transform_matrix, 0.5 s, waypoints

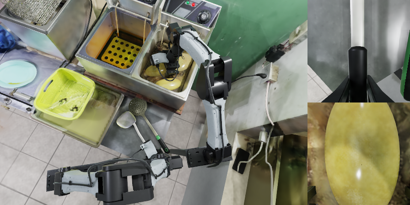R 460 -164 200, -9 30 -95, 98 18 -4, 92. L 28 -50 39, 21 8 -97, 42 -91 2, 21. Camera 69 -8 926, 28 -10 -96, -14 -99 6
right matrix: -0.159 0.983 -0.094 0.460 0.936 0.181 0.304 -0.164 0.315 -0.039 -0.948 0.200; gripper: 0.092
left matrix: 0.880 0.425 0.212 0.028 0.417 -0.905 0.082 -0.050 0.226 0.016 -0.974 0.039; gripper: 0.021

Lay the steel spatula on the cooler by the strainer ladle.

right matrix: -0.179 0.982 -0.059 0.458 0.932 0.188 0.311 -0.148 0.316 0.001 -0.949 0.204
left matrix: 0.878 0.433 0.206 0.028 0.421 -0.902 0.100 -0.043 0.229 -0.001 -0.974 0.016; gripper: 0.000
